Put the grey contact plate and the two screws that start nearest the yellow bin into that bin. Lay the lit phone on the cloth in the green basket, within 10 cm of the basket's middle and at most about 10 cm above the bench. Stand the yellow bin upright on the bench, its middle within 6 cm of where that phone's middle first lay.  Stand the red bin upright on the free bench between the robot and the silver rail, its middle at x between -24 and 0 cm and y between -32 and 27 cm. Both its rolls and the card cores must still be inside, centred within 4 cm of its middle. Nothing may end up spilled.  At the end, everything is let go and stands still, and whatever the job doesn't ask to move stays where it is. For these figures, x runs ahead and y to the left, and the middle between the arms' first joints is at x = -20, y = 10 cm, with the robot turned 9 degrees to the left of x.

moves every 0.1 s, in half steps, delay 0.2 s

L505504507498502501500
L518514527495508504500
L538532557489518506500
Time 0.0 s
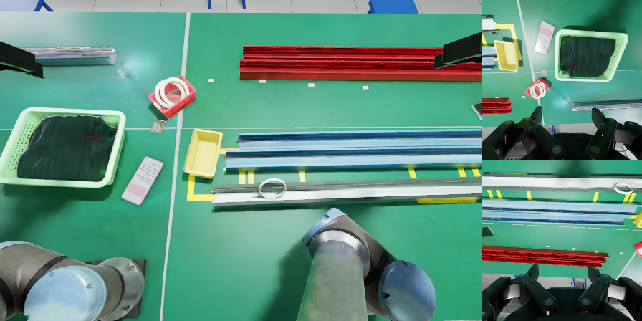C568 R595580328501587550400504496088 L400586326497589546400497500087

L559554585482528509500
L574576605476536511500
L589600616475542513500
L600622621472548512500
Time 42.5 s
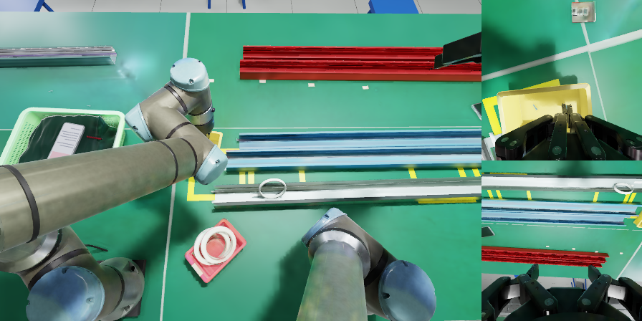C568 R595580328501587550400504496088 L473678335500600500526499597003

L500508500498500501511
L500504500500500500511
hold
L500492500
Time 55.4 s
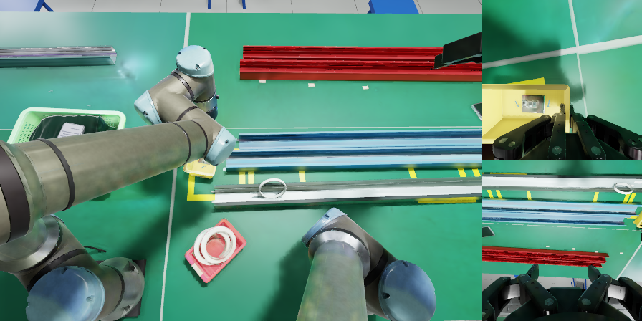C568 R595580328501587550400504496088 L475679345500600500515500599008

L484476502
L478462504
L471442502
L465432498
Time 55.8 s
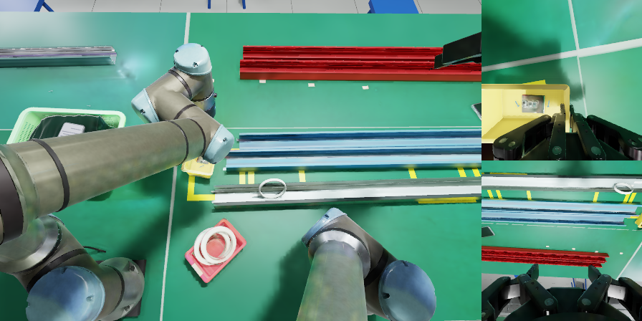C568 R595580328501587550400504496088 L473676345500600499515501599008

L476450498
L489478500
hold
hold
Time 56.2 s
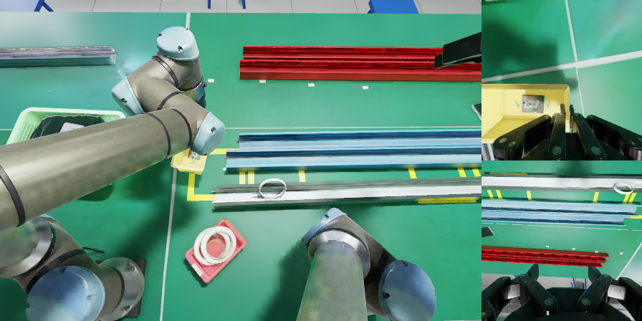C568 R595580328501587550400504496088 L468667344500600500515500599008

L476500492
L414506468
L341518430
L301528398
L315532389
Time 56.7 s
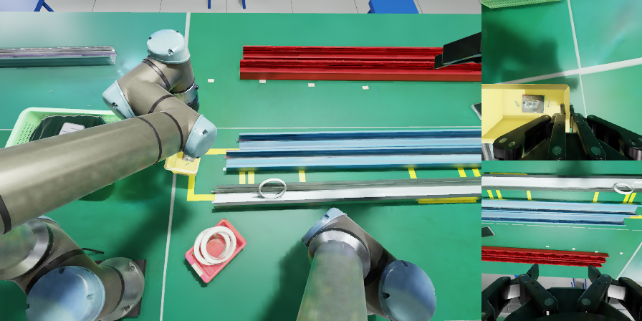C568 R595580328501587550400504496088 L455669339500600499515501599008

L370526413
L439512456
L485504488
hold
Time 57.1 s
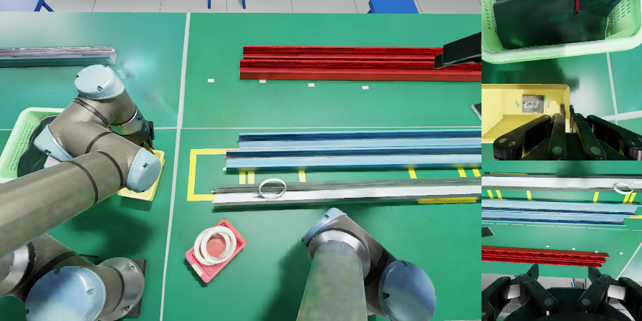C568 R595580328501587550400504496088 L429674323500600499515501599008

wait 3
L500512500
L500524500
L500526500
L500520500
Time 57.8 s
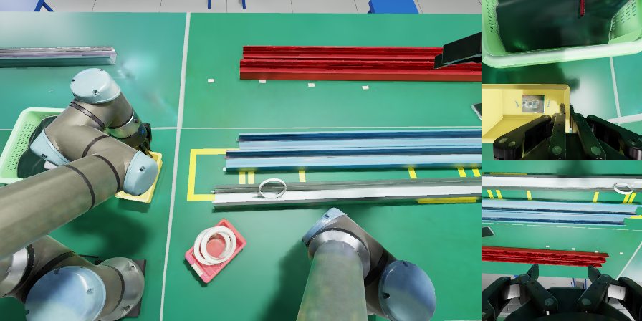C568 R595580328501587550400504496088 L429675323500600500515500599008

L500512500
L500510500
L500504500500502500516
L500502500500502500516
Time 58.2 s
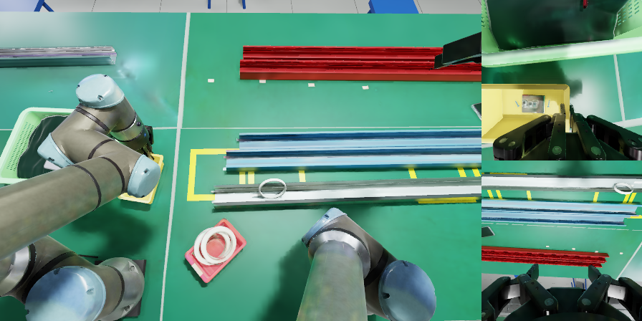C568 R595580328501587550400504496088 L429678323500600500515500599008

L500502500500502500516
L500502500500500500507
L500490500
L500478500
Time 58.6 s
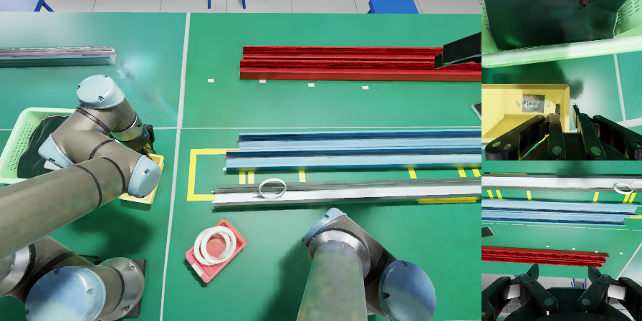C568 R595580328501587550400504496088 L430679323500600500516500599024

L500450500
L501432502
L501410502502500499540
L501402502502500499540
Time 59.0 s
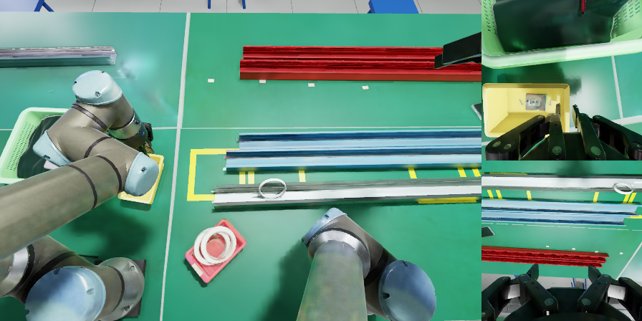C568 R595580328501587550400504496088 L429672323500600499516501599023

L501396502502500499540
L501396502500500500540
L501396502500500500539
L500396500500500500527
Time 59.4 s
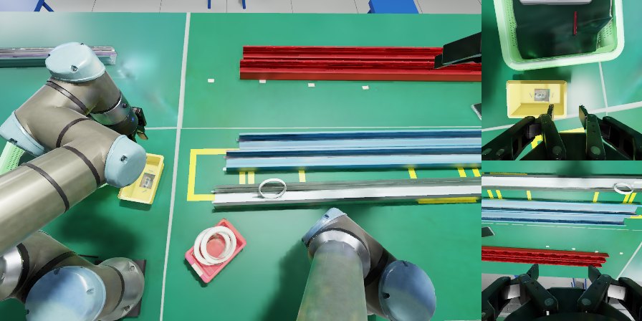C568 R595580328501587550400504496088 L429654323500600500516500599060

L500432500500500500515
L500470500
hold
hold
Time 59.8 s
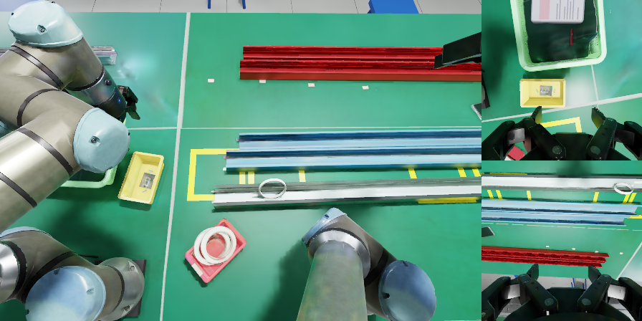C568 R595580328501587550400504496088 L429641323500600500516500599087

hold
hold
hold
hold
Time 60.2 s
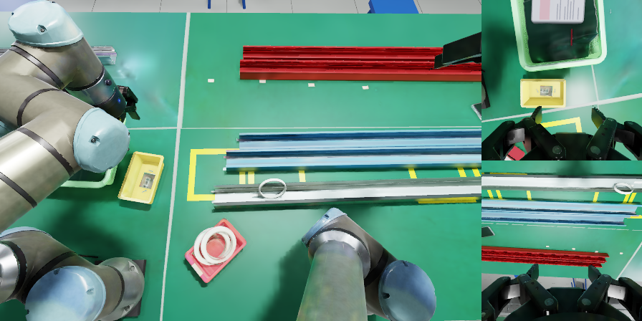C568 R595580328501587550400504496088 L429641323500600500516500599087

hold
hold
hold
hold
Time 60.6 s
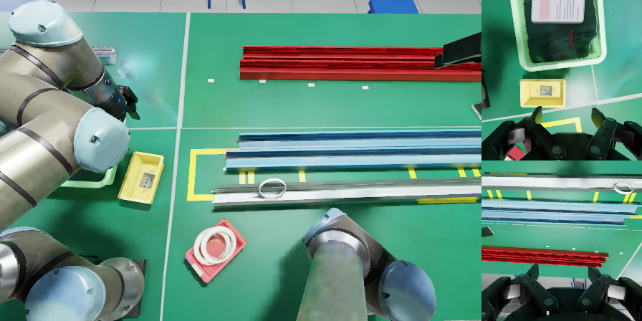C568 R595580328501587550400504496088 L429641323500600500516500599087

hold
hold
hold
hold
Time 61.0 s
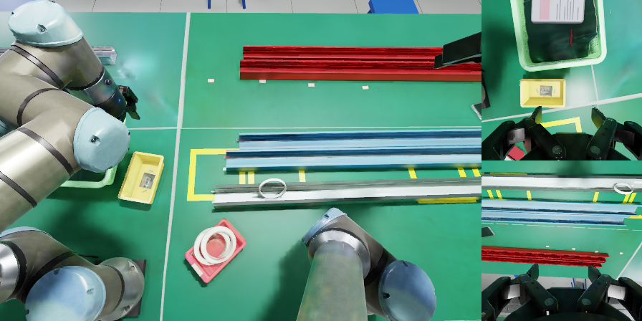C568 R595580328501587550400504496088 L429641323500600500516500599087

done
